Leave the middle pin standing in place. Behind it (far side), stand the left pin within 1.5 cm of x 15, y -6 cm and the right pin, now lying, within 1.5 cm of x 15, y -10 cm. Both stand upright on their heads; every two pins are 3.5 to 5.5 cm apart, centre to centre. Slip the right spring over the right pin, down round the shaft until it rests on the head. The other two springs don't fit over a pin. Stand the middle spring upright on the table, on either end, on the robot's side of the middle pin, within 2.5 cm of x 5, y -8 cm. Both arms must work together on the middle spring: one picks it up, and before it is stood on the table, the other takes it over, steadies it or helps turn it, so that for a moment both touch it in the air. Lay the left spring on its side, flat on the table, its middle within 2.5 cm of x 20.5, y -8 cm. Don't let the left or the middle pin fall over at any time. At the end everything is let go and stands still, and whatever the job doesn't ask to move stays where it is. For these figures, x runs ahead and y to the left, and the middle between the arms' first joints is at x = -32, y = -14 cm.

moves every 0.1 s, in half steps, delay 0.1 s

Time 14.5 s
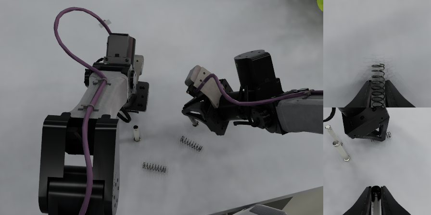C558 R513683363421555528536505593010 L482701378506592539599499489015

R484432513533488541491 L497484505502498500515
R485440511531488539491 L495470505
R488452507528488536491 L493440502504498501500
R491458504525488533491 L489410501508498500500
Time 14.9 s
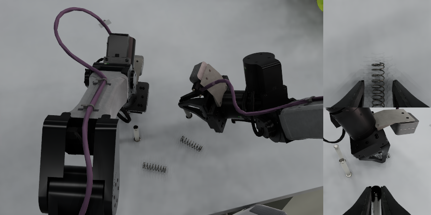C558 R511678364414541530533500594010 L482701377505592538599499489030

R495460503520490526491 L488404505513498499500
R495458503520492526491 L484376506521498499500
R498460501520492526491 L481364501527500499500
R498468500519492523491 L477376494525500498500
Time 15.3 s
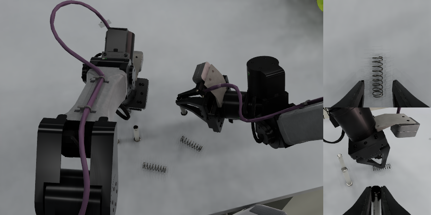C558 R509676364409530529530499595010 L482693376506592540599499489030

R500470498519492523491 L470386486528506497507
R500466498520492526491 L468398481532510498507
R500464498522490528491 L469420467532520496500
R501464496522490528491 L472430464534528496500
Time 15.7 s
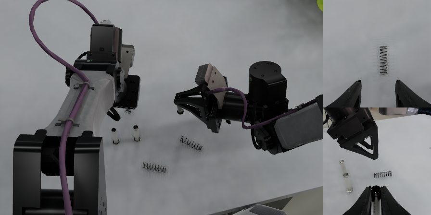C558 R508675364406521528528498596010 L478683370507588546599499488036

R501464494522490528491 L475438462536536495500
R501462494520490526491 L477444459539542493500
R504470491517492523491 L479444453541548492500
R506476491514494518491 L481444452544552491500
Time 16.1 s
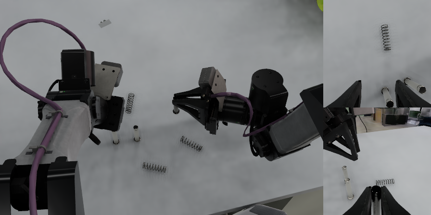C558 R507675364404510525525497597010 L472682359517584551597496475036

R508476494514496516491 L490442473541542494500
R508486494510496511491 L495444478539542493500
R510494492506496508491 L501450480537540493500
R510498492505498505491 L503456474535538492500
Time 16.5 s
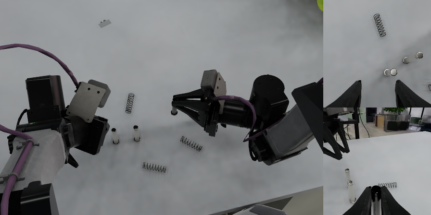C558 R507676363403506523523498597010 L469681350530577556591494459036

R513506491501498504491 L503468482531532493500
R513510491500500502491 L510472494528528495500
R513514491498500501491 L515474504526524496500
R512510493 L515478508523518498500
